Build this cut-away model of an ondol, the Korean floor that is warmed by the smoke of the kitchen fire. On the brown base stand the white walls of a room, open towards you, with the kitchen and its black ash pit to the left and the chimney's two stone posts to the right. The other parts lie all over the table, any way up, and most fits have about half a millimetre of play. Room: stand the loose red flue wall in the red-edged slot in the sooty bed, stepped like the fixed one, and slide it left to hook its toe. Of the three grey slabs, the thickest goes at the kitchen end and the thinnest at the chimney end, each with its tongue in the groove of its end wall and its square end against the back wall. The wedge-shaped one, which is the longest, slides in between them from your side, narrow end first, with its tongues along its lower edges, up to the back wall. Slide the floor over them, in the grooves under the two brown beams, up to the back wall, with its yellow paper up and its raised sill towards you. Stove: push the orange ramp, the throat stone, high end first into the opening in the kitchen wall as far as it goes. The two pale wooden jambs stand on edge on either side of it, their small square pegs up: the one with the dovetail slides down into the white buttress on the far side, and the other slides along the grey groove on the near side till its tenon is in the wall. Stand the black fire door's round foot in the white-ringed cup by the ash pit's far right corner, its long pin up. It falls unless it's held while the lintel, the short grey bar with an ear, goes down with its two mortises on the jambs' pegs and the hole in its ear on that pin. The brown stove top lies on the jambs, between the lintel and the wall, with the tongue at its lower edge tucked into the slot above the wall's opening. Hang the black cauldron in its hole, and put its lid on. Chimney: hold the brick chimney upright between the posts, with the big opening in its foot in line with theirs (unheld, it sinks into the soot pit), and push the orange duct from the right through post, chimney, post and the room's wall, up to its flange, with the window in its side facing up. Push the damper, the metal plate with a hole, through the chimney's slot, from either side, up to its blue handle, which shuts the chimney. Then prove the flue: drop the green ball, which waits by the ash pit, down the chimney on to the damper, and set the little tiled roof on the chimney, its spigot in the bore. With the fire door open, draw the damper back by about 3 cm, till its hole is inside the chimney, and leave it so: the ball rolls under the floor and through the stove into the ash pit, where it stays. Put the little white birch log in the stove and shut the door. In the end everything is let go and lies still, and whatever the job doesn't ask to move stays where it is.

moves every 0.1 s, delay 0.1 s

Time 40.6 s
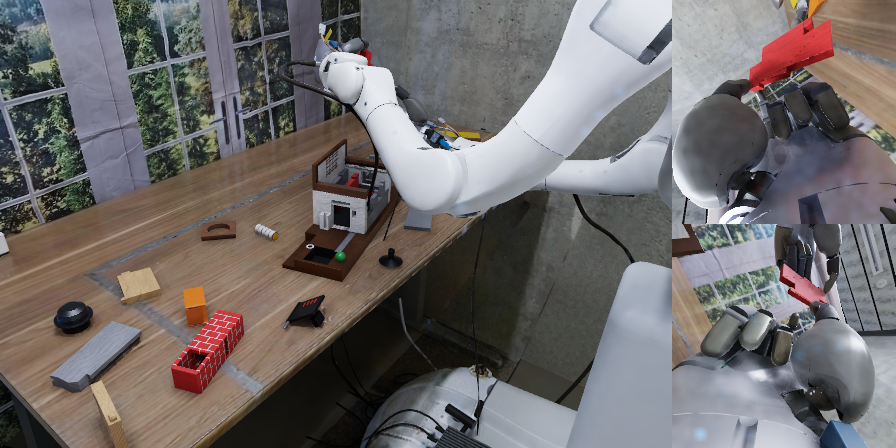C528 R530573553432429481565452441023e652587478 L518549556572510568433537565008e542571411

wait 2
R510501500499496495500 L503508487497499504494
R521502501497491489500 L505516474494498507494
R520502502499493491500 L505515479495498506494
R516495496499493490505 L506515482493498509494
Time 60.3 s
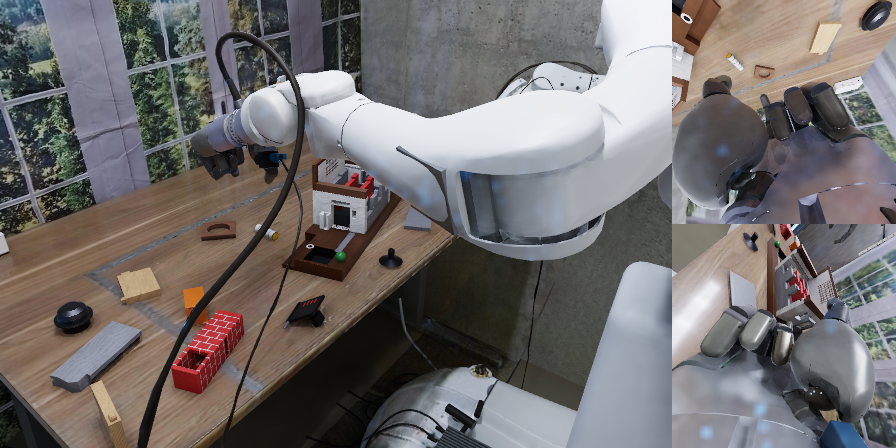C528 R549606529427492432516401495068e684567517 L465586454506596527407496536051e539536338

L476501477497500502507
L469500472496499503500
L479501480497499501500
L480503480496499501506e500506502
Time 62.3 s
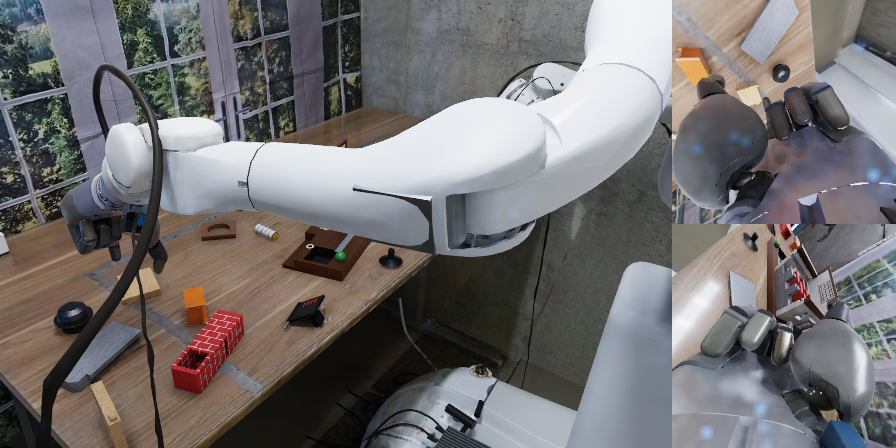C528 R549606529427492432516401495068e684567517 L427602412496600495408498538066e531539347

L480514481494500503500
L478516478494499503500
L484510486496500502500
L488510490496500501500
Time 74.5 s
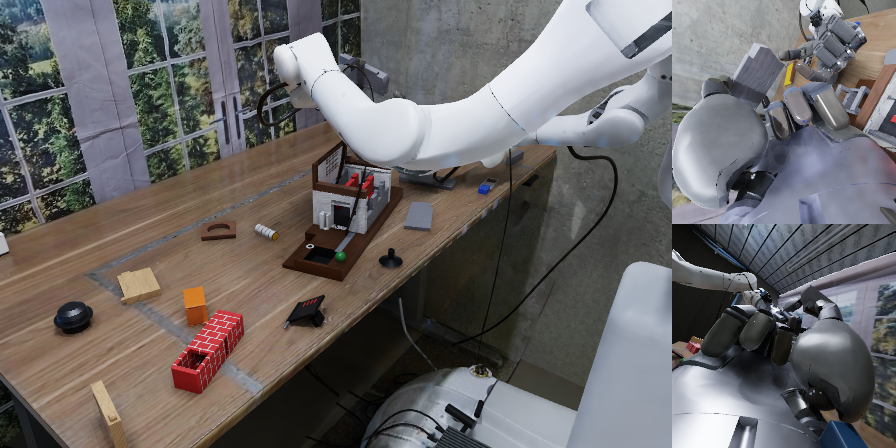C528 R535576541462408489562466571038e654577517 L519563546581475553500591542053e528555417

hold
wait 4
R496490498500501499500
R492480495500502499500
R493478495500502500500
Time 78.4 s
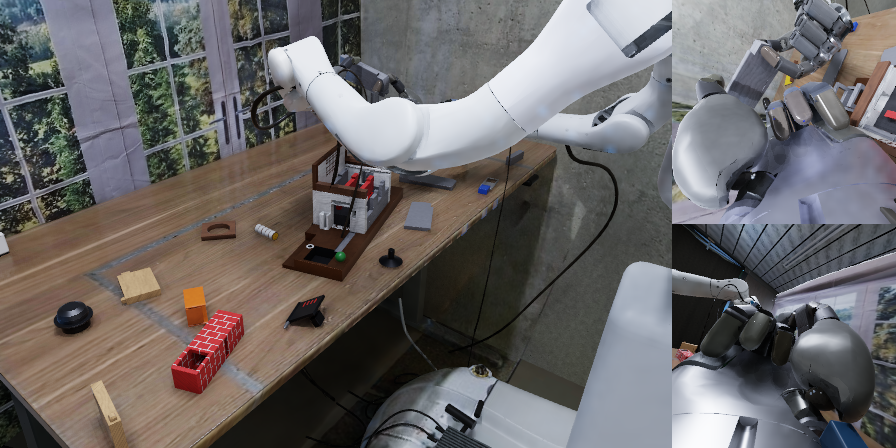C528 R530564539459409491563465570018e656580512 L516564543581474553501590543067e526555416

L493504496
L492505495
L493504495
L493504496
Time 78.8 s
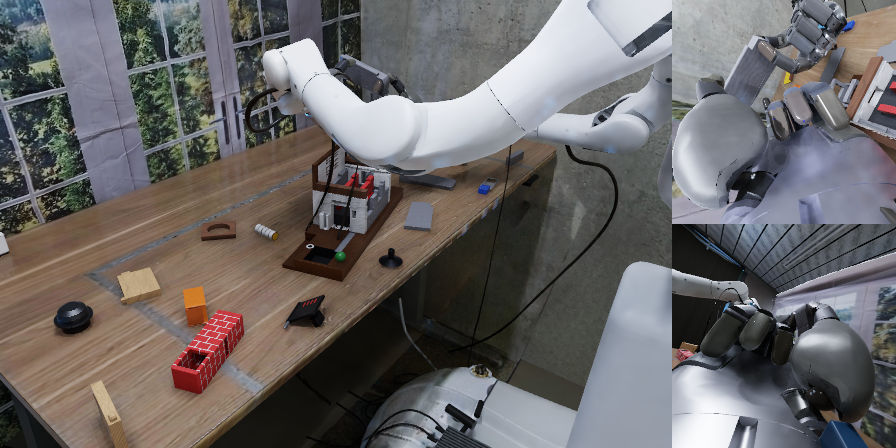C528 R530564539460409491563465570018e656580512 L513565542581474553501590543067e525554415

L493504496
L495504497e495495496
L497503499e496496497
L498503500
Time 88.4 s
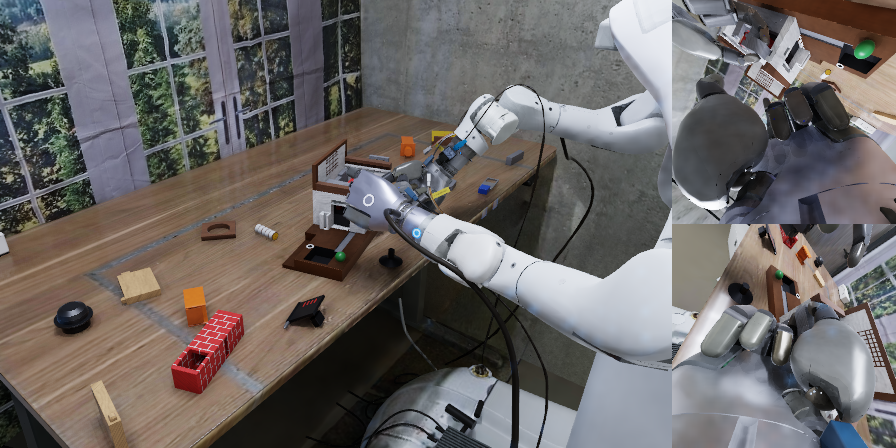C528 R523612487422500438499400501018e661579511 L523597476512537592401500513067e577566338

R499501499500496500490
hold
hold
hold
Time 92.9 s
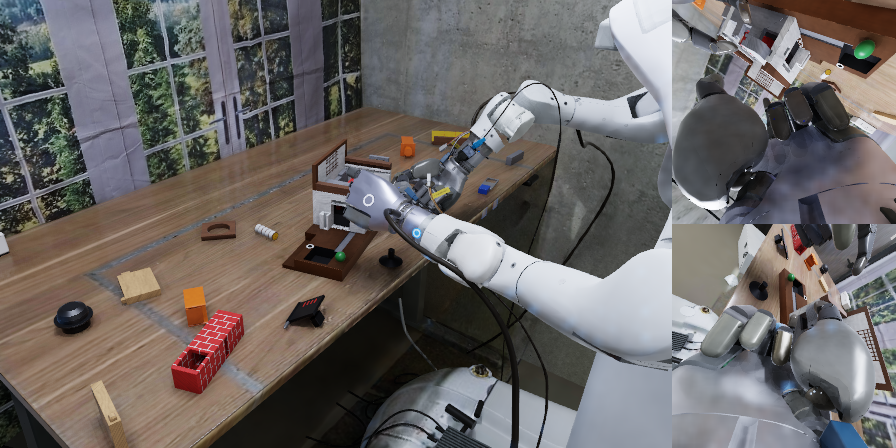C528 R534611489429503430503400492033e671574516 L523597476512537592401500513068e577566338

R514496502514488504500
R511495503514488505500
R509494503514487506500
R509496503514487505500
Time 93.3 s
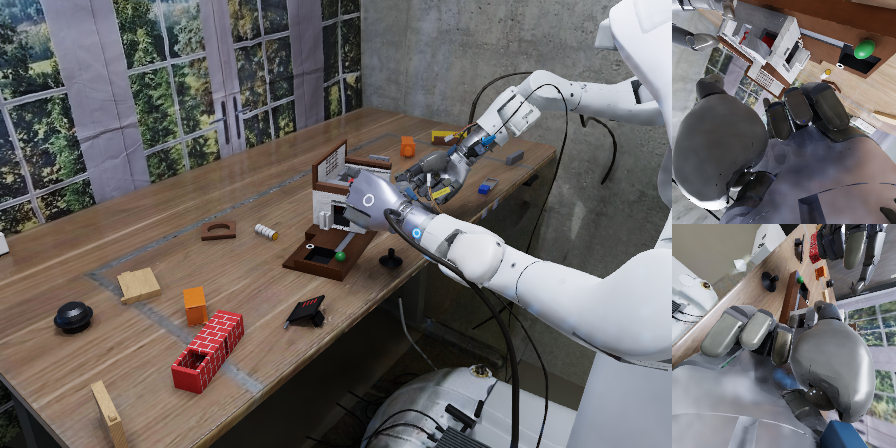C528 R538609491441514420513404474033e674567524 L523597476512537592401500513068e577566338

R508496503514487505500
R507496503514487505500
R507495504514488505500
R506495504514488505500
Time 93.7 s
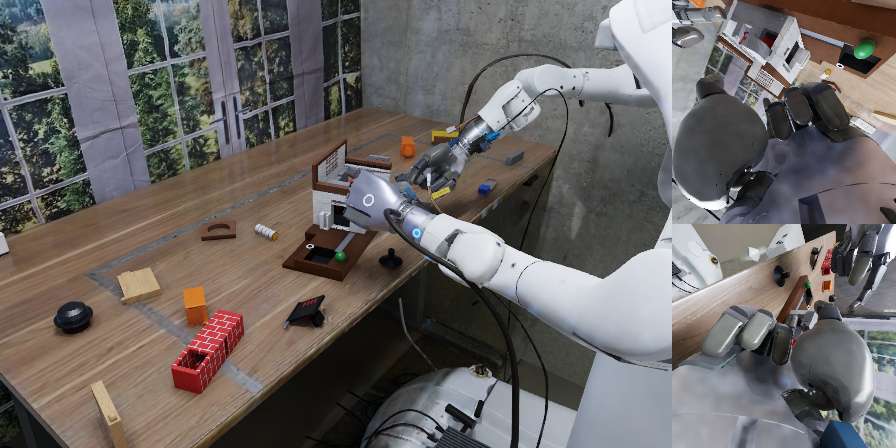C528 R541607492455527415526413458033e675559531 L523597476512537592401500513068e577566338

R506496504514487505500
R505496504514487505505
R505496504514488505505
R505496504513488506505
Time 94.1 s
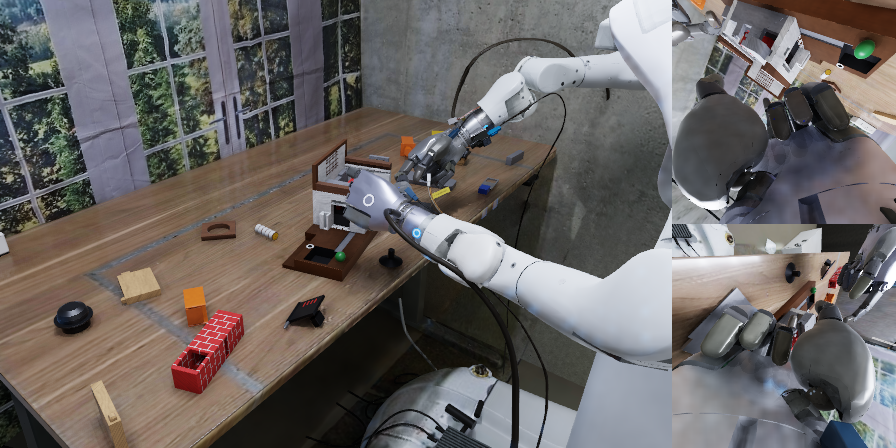C528 R543605495468542415541426447037e676552536 L523597476512537592401500513068e577566338

R505497504513487506500
R505498505514487505505
R505498506514488505500
R504498505513488505505
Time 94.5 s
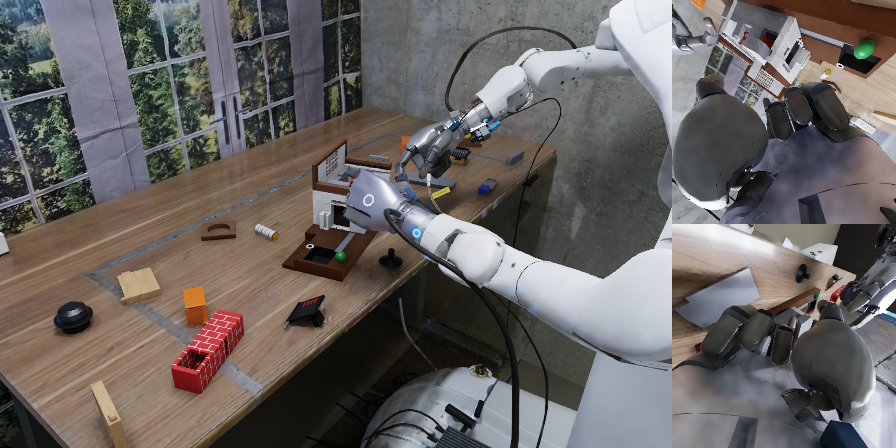C528 R545604497479557421557441443042e676545540 L523597476512537592401500513068e577566338

R504498505513487505500
R504499507513488505505
R504499508514488505500e502496501
R504500507514488505505e503498499
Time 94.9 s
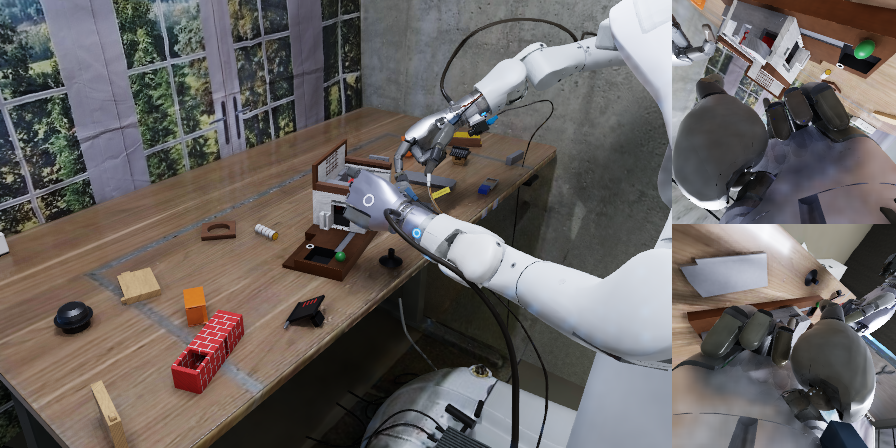C528 R546603500488571431571458444048e676541542 L523597476512537592401500513068e577566338

R503499507513489505500
R504501507513488505505
R504501508513488505500
R504501509513488505505
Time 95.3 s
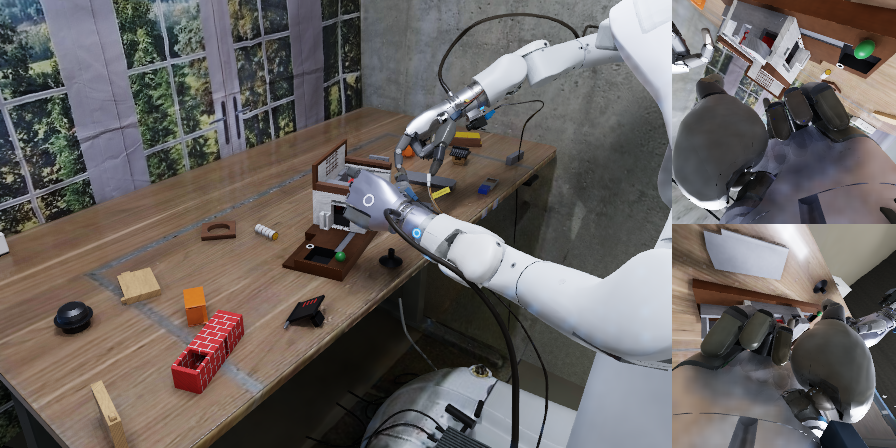C528 R548603502493583444583474451054e676539543 L523597476512537592401500513068e577566338

R504501509514488505500e502501498
R504502510514488505506e503504497
R503502508512488506505
R503504509512488505506
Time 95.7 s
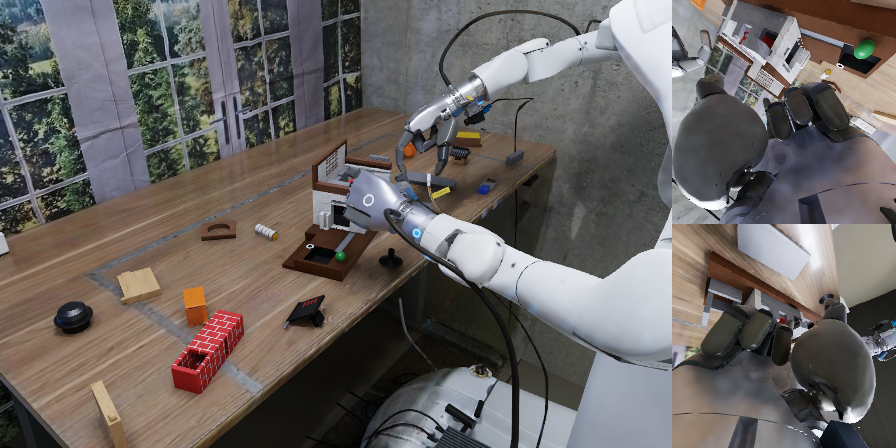C528 R549603506495592461593490464060e677538543 L523597476512537592401500513068e577566338

R504505511513488505500
R506513518510492504506
R507519521506495502505e504509495
R507519519503498500500e504514493
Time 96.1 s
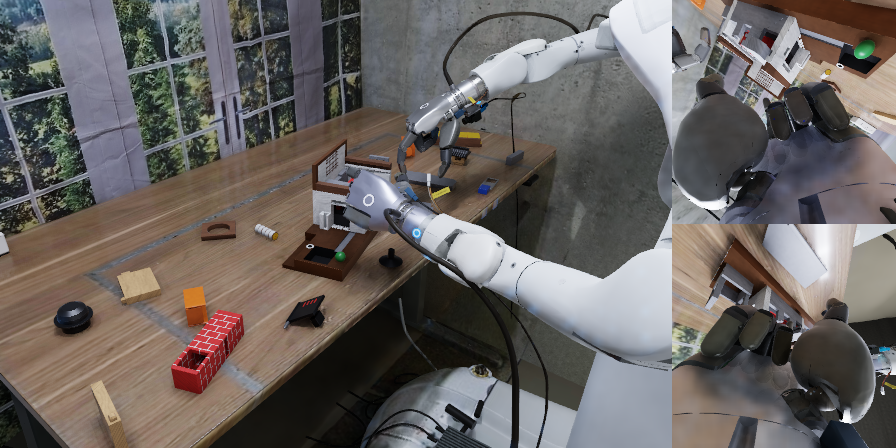C528 R551607512494597476597500476067e676538543 L523597476512537592401500513068e577566338

R504518510
R502518505
R501518501
R501515500
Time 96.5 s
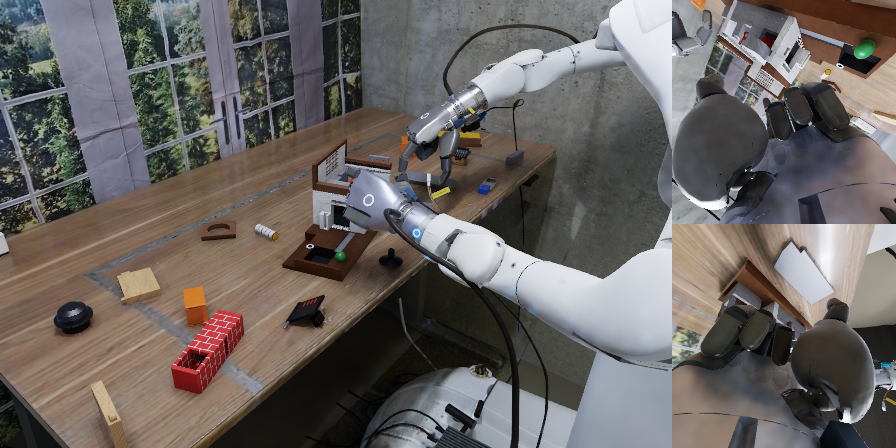C528 R553614516494597476597500476067e677542541 L523597476512537592401500513068e577566338

R501511500e501514493
R500508501e501514492
R501508500
R501509501
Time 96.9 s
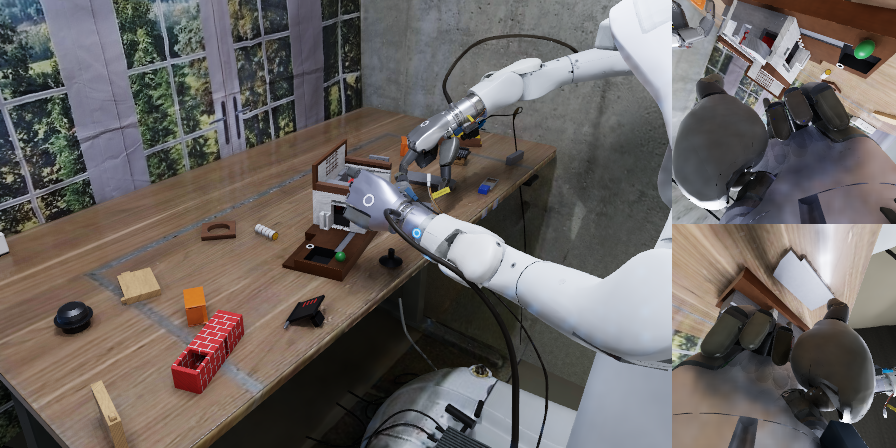C528 R553618516494597476597500476067e677546539 L523597476512537592401500513068e577566338

R501509500
R500508499
R500504499
hold
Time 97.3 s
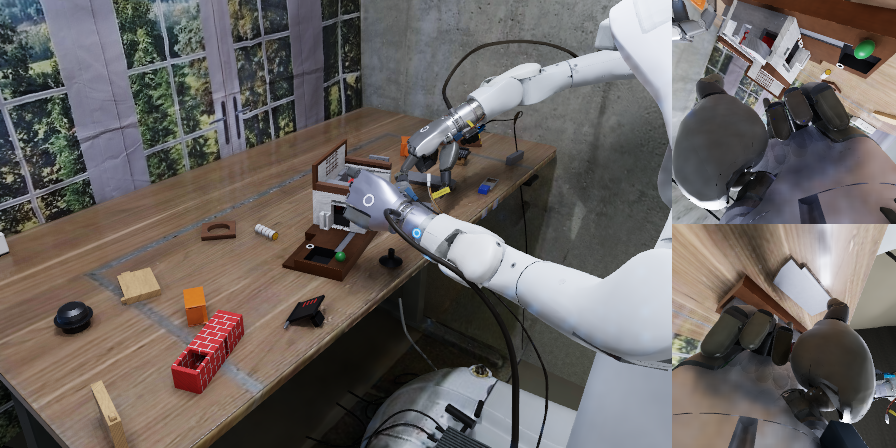C528 R553620517494597476597500476067e677548538 L523597476512537592401500513068e577566338

hold
hold
R498512498499499503500
R498525497499498504500
R500528496498498502500
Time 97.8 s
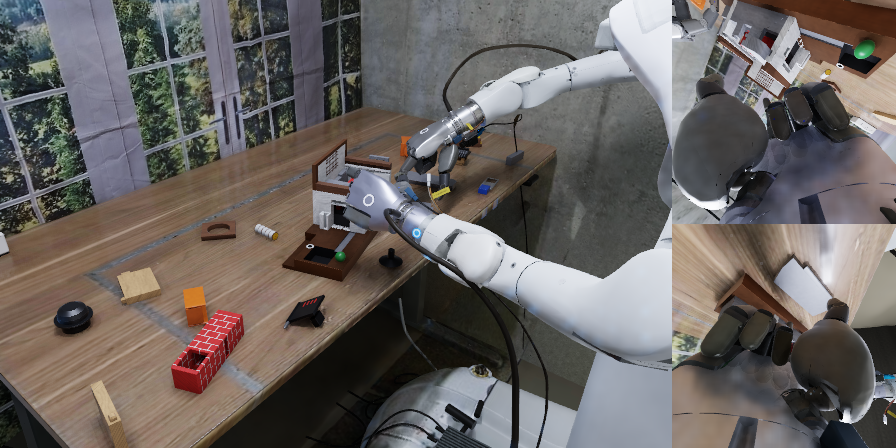C528 R552625516491597475597503478067e676550538 L523597476512537592401500513068e577566338

R499522496498499502500
R498515497
R499513496
R499507497500500500469
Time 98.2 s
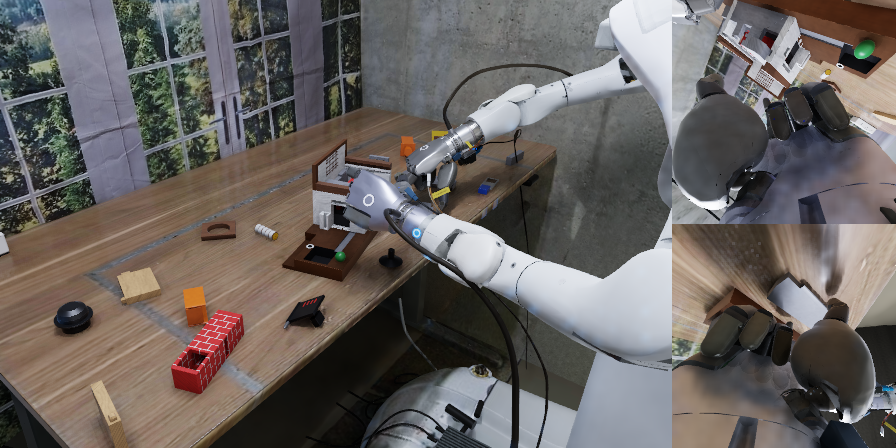C528 R552632515490596474598505479067e674554536 L523597476512537592401500513068e577566338

R499503498500500500469
R499501500500500500490
R500501500500500500491
R500501500500500500491
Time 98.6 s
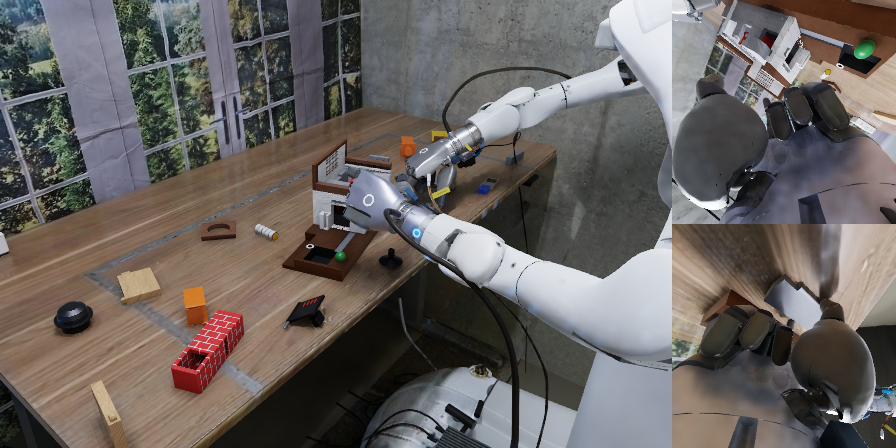C528 R552632515490596474598505479050e674555536 L523597476512537592401500513068e577566338

hold
R500498500
R500495500
R500488501
R500482502
R501474502
R501468501
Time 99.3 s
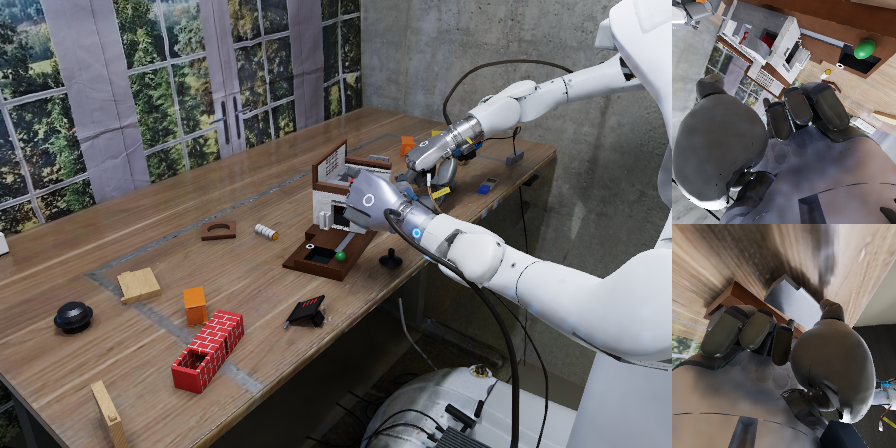C528 R552625515490596474598505479050e675552537 L523597476512537592401500513068e577566338

R501479501
R500493500
hold
hold
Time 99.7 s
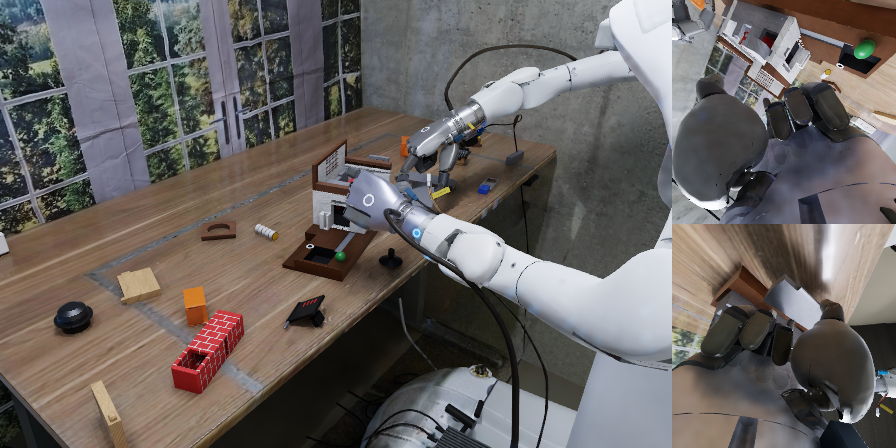C528 R552620515489596474598505479050e677547539 L523597476512537592401500513068e577566338

hold
R503486498498501499490
R506471496497501499490
R506464498499500499490
R507470498492500497490
R507474498485501495490e502501498
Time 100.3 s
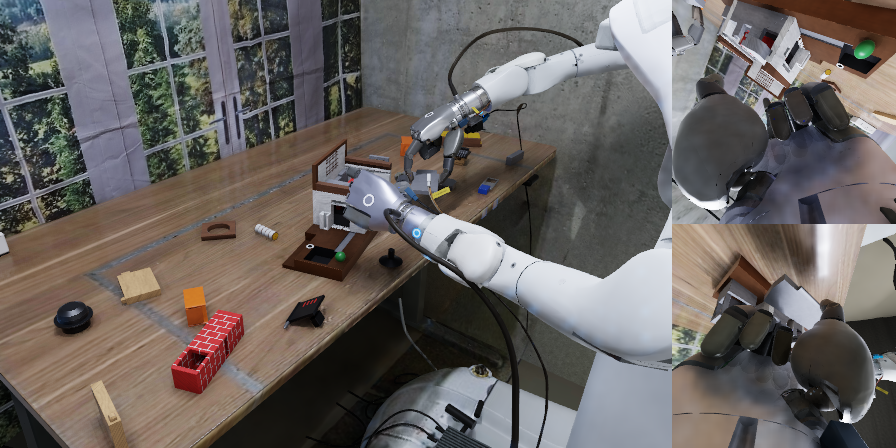C528 R554608513492594466598500478050e679543540 L523597476512537592401500513068e577566338

R506479503484503494490e500508496
R503479503483504494490
R503481502483503494490
R503481503483502494490
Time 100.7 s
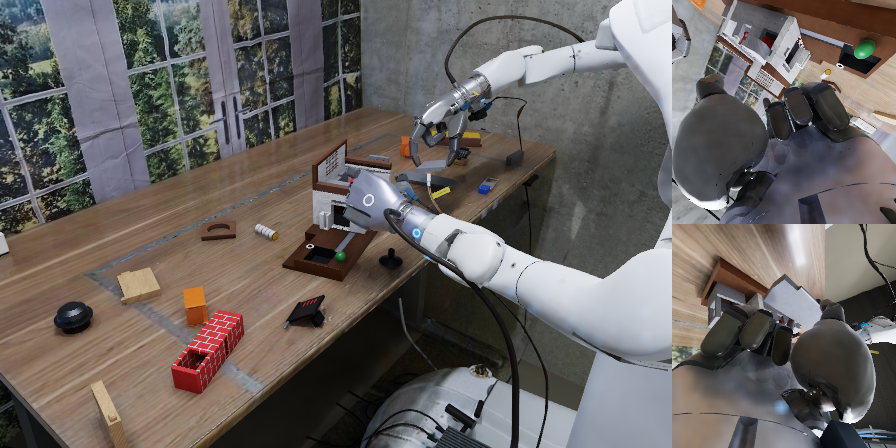C528 R557599513499582443596485476050e679543540 L523597476512537592401500513068e577566338

R502482503483502494490
R500484504483503494490e495512497
R500485503483503494490e495513496
R499484505483503494490
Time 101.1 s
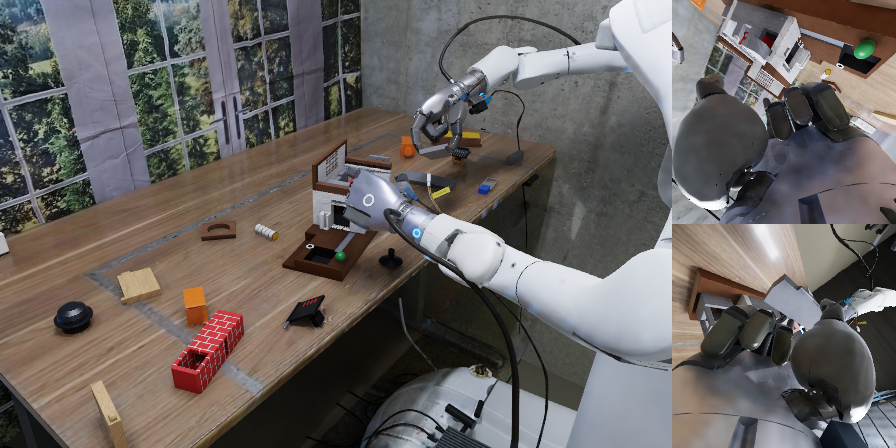C528 R558592513504565424593470479050e677546539 L523597476512537592401500513068e577566338

R498485506483503494490
R497486506482503494490
R497487505482503494490 L500495507499503507500
R497488506483503494490 L500490514497506515500
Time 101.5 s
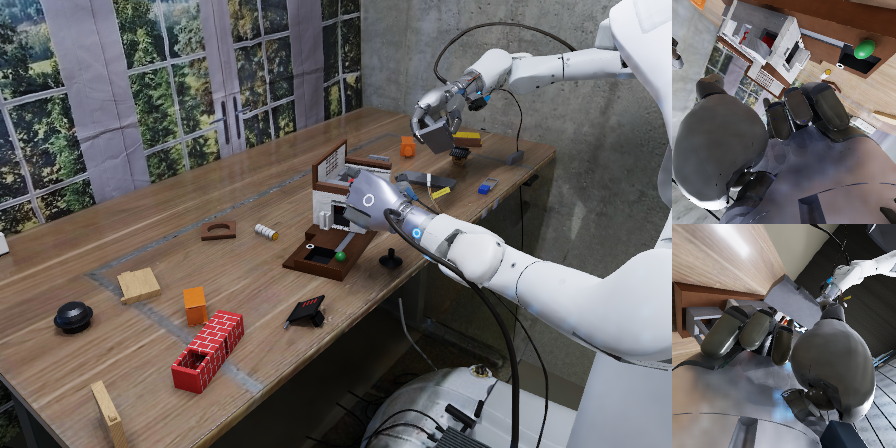C528 R558586514506542410589457485050e674549539 L523596476512538592401497514068e575566339

R496488506483503494490 L499486518496507518500
R495488506482503493490 L498486518496507518500
R495488507482503493490 L499486517496507518500
R494489508483503494490 L498486517496507519500
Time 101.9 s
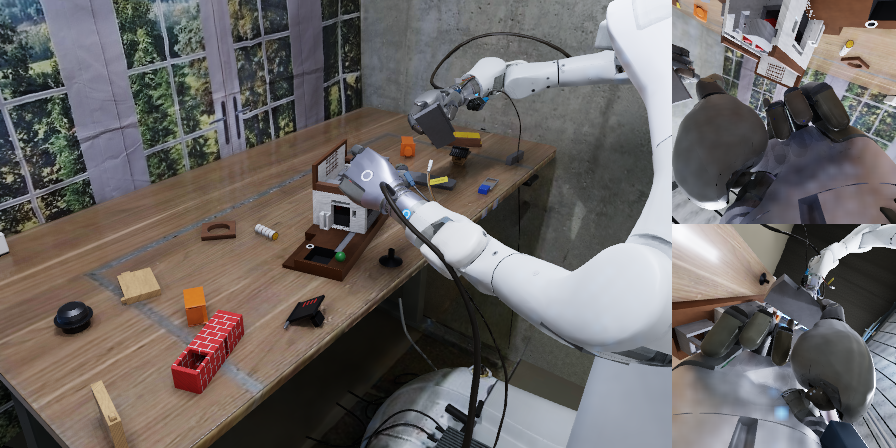C528 R557581516505517402584446495050e672552538 L523591483510545589407473524068e569566341

R493490508483503494490 L498485517496507519500
R493490508482503494490 L497485517496507519500
R492490508482502494490 L497485517496507518500
R491491509482502493490 L497484517496507518500
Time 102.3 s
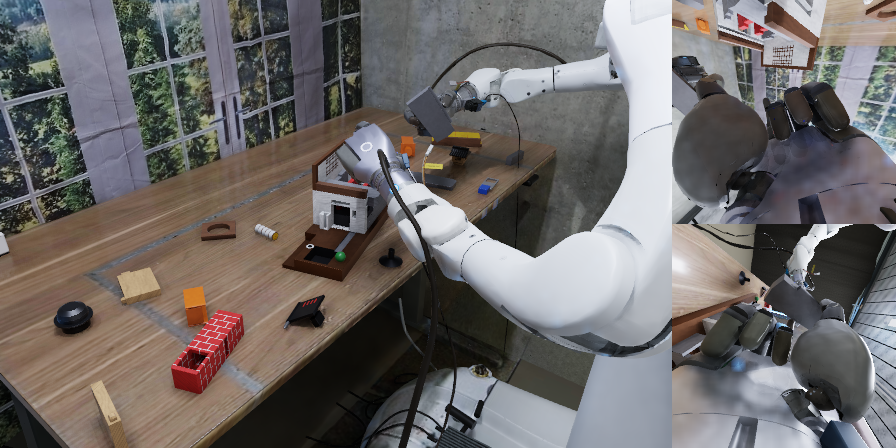C528 R554577519501491400579439507050e669555537 L523585490506552585420452535068e560566345

R490490510482503493490 L497483517497508519500
R490491510482503494490 L497483517497508519500
R489492511482502494490 L497484517496507519500
R488492511482502494490 L497483518496507519500
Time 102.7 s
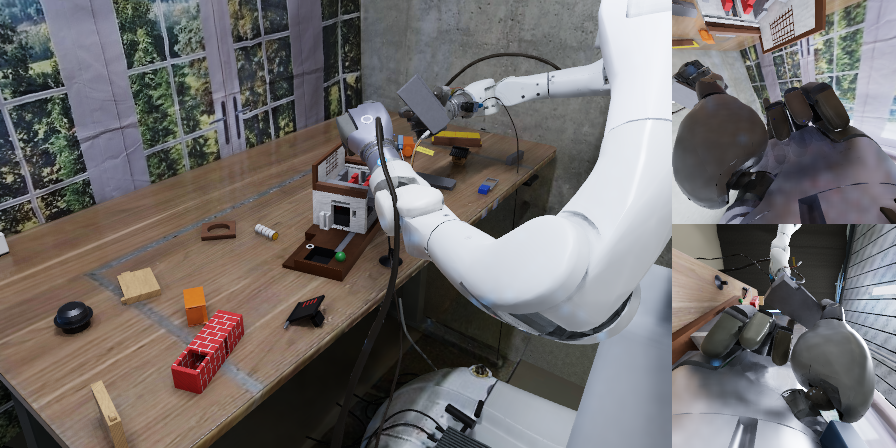C528 R551573523496465407573435521050e666558537 L523579496500558582439435546068e552564349

R487491512483503494490 L498482518496507519496
R486492512483503494490e491501502 L497482517496507519500
R485494514482503493490 L497482517496507519500
R484495514483502493490 L497482518497507519500
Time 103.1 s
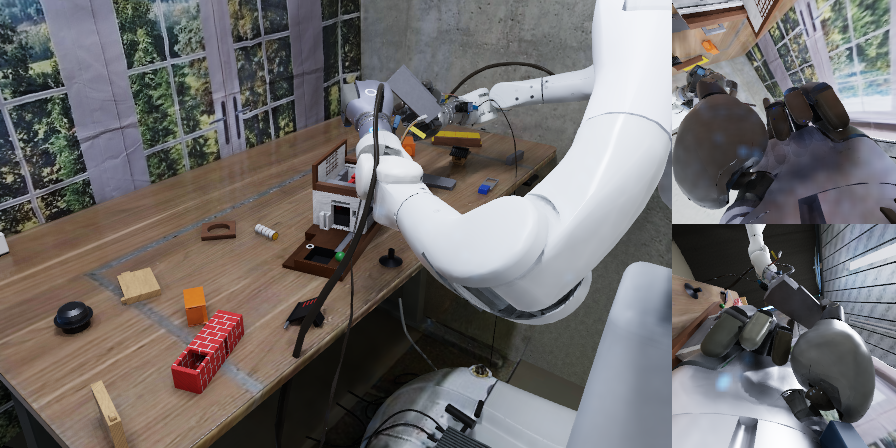C528 R545570528488442419569436535050e662559536 L523573503492561579463425555066e543562354

R483495515483502493490 L497483518497507519500
R481494516482503494490 L497484518496507518500
R480494517482503494490 L497483518496507518500
R479495518482502494490 L497482518497507519500
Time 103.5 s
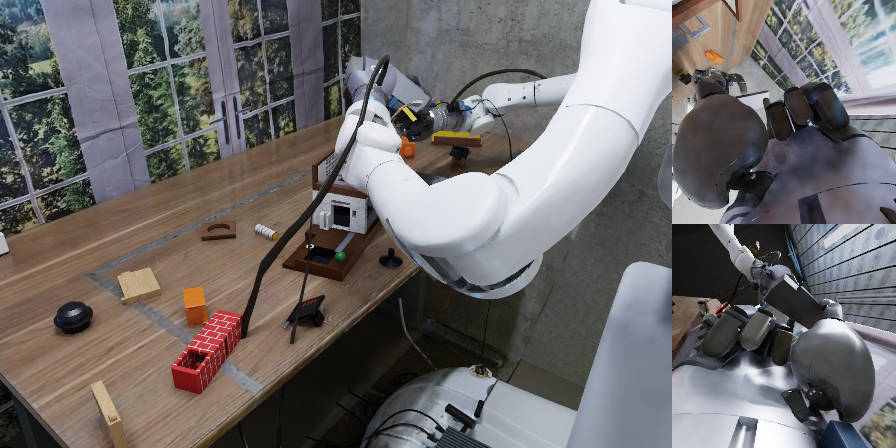C528 R538568535479425437564441549050e657561536 L523567510484563576489422562066e534558360

R476494521483502494490 L498483518497507519500
R472494523484503494490 L499485518496507519500
R471494524491502497490 L499487516497506516500
R471494525 L499488514498505513500
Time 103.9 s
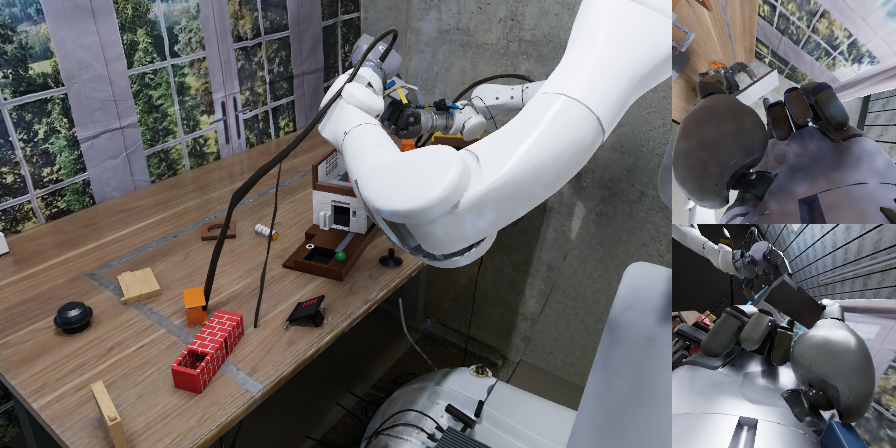C528 R529567543471416455562448559050e648562536 L523562517476561575515425565066e527555367

R471491525 L499492512498505512500
R478491518 L499494508498503508500
R489494509 L500493511498504511500
R497498503 L501494515497506516500
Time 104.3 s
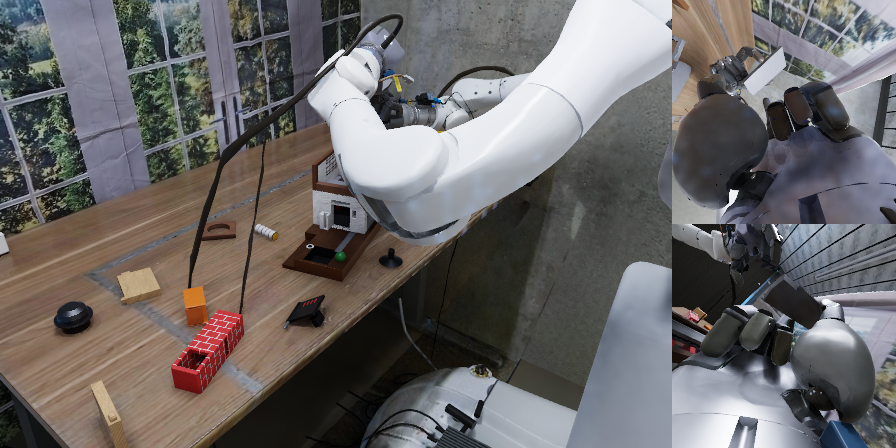C528 R521564550472415455562448559050e637559538 L523561520471560575529431566066e522552374

L502493518497507517500
L502493517497506515500
L502496513498505512500
L502498510498503509500
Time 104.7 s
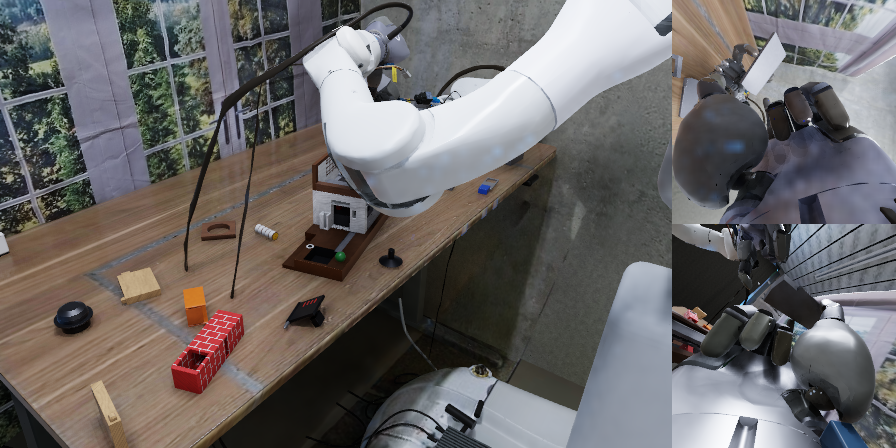C528 R521564550472415455562448559050e636559538 L524559526465556575548442565066e518548381

L502501508498503507500
L502501508499503506500
L501502508499502506500
L502502507499502506500
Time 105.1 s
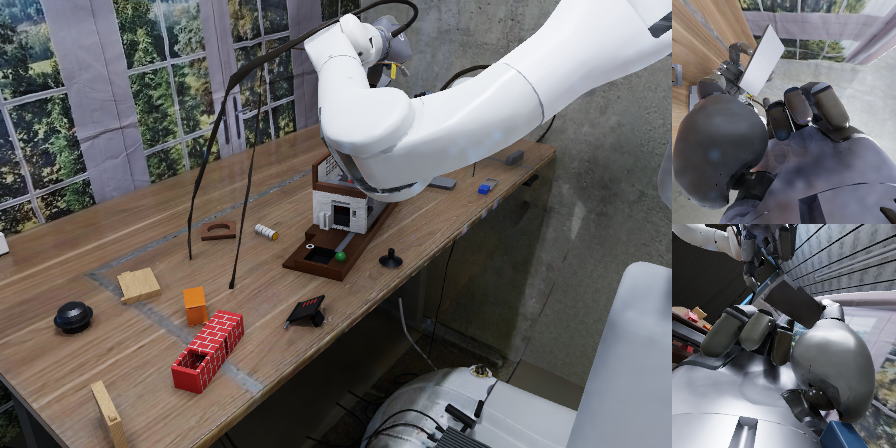C528 R521564550472415455562448559050e636559538 L525560530463554576556448565066e516546385

L502502507499502506500
L501501504499502504500
L501500502
hold
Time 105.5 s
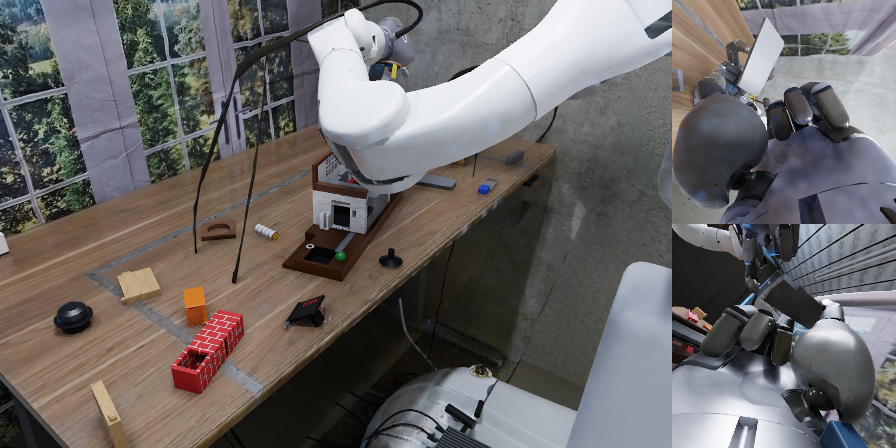C528 R521564550472415455562448559050e636559538 L526560531462553576560452564066e515545388

hold
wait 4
L507504507
L512507513500500501500
L512506510
